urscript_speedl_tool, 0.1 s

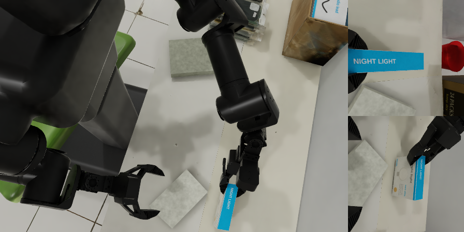R -29 845 10, 81 58 -10, -13 1 -99, 94. L 171 886 19, -16 79 -59, -96 1 28, 27. Camera 969, 0 96 28, 100 0 0

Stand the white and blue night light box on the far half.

speedl(in_tool([0.000, 0.000, 0.000, 0.00, 0.00, 0.00]), a=5) # right
rq_move(0) # right
speedl(in_tool([-0.021, -0.002, 0.017, 0.07, -0.06, 0.05]), a=5) # left
rq_move(255) # left
